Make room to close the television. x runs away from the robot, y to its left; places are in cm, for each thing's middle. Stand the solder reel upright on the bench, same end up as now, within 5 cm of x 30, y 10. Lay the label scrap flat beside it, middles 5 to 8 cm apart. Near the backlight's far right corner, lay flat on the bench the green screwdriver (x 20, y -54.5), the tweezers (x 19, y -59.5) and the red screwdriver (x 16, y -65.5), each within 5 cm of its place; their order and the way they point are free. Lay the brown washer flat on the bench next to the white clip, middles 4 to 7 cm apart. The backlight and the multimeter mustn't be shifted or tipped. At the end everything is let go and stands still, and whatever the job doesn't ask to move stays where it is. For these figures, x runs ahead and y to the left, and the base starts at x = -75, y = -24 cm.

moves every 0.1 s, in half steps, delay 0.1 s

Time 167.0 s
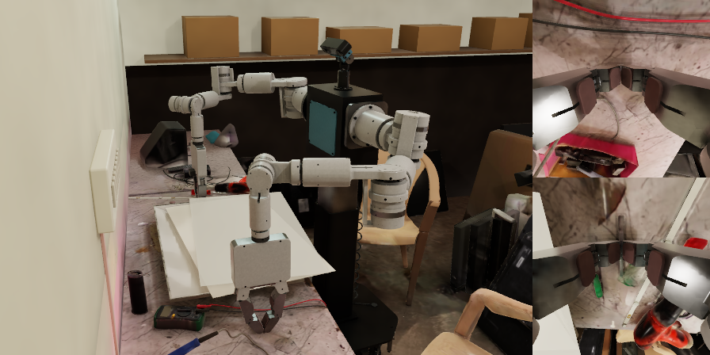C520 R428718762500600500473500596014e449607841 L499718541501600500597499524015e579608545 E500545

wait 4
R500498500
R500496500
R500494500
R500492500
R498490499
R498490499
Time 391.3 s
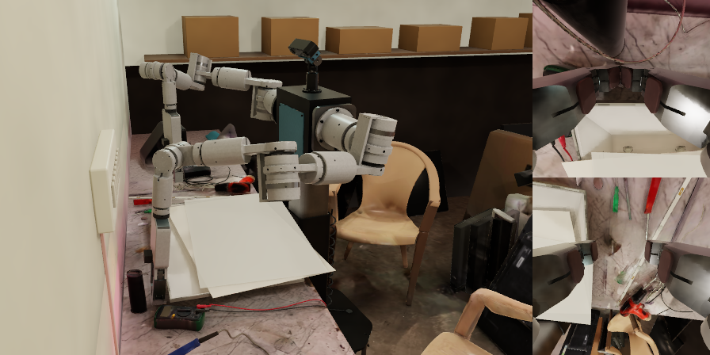C520 R403682756500600500462500593101e420594832 L419716571489599497474500597015e512597562 E500545

hold
hold
hold
L500500500
L500502500
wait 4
L500502500
L500504500
hold
hold
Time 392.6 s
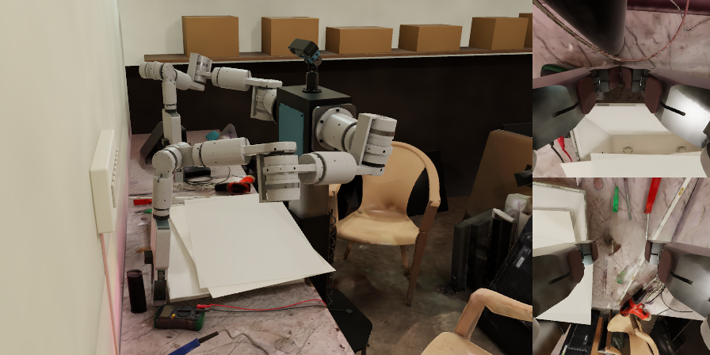C520 R403682756500600500462500593101e420594832 L420717571489599497474500597015e511597562 E500545

hold
hold
hold
L500502500
hold
hold
hold
hold
L500502500
L500502500
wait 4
L494502504499500502500
L490500504498500504500
L490500504500502504500
L491500505500500504500
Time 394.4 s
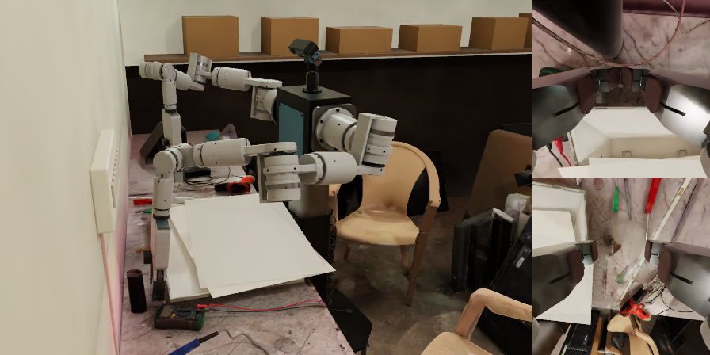C520 R403682756500600500462500593101e420594832 L418718572487599496475501597015e512597562 E500545

L493500506498500506500
L493500506
L494500504498500504500
L494500504
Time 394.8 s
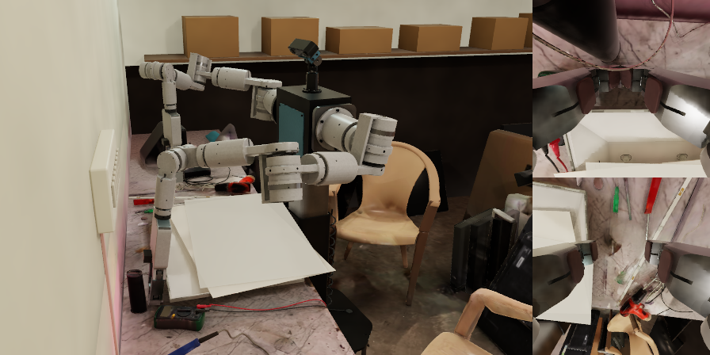C520 R403682756500600500462500593101e420594832 L417717573484599495475501597015e513597560 E500545

L495500507500500504500
L496500505
L497500503
L497500503499500502500
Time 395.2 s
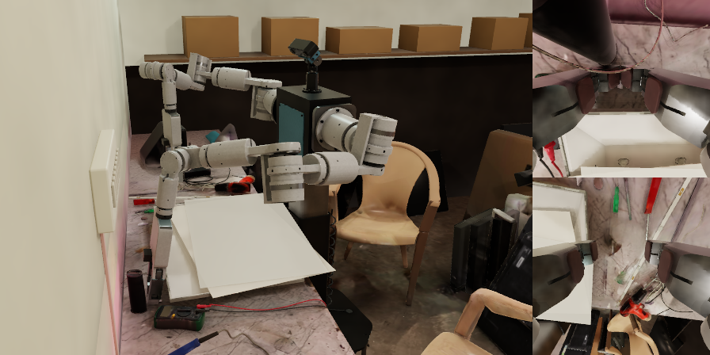C520 R403682756500600500462500593101e420594832 L415717574481598495475500597015e514597559 E500545

L496500505
L498500504499500502500
L497500503
L497500503499500502500
